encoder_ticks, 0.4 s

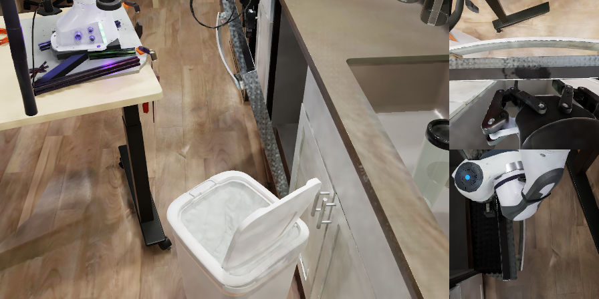R joints 4 37 -4 -122 0 156 16, 541 -9 -105, -6 -4 -100, 25 97 -6, 89. Camera -95 -1471 701, 26 70 -66, 94 -35 1
2092,2468,1998,658,2047,3818,2230,89

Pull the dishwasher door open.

2130,2436,1995,484,2052,3959,2259,88
